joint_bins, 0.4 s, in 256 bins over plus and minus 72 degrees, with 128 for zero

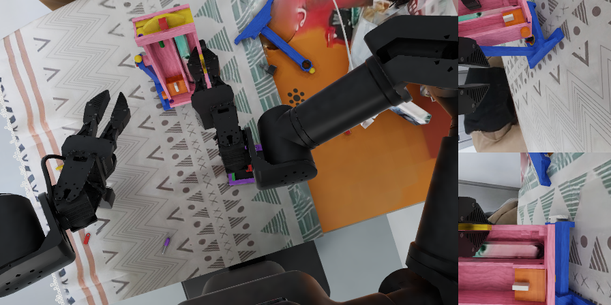R joints -97 -32 133 -129 78 37 88, 486 -66 156, 88 -4 -48, 4 100 0, 7. L joints -105 69 -115 -142 -75 -17 -52, 443 135 183, 75 -31 -59, 44 89 9, 23. Camera 271 -55 808, -1 -1 -100, -31 -95 1

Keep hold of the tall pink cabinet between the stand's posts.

128 128 128 128 128 128 128 0 153 98 131 128 117 166 81 54
